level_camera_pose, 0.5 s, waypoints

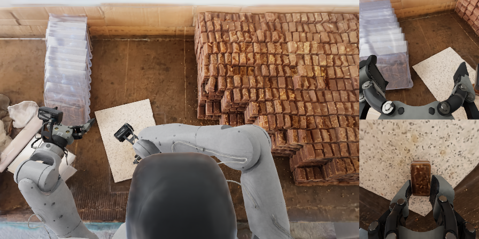R -135 1071 313, -22 96 19, 65 0 76, 32. L -352 884 391, 25 26 93, 97 0 -26, 121. Camera 1112, 1 92 39, 100 -1 0
R466768328478596519565500576032 L412721348525526593597500474121

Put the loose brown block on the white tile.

R466769328478596518564500577018
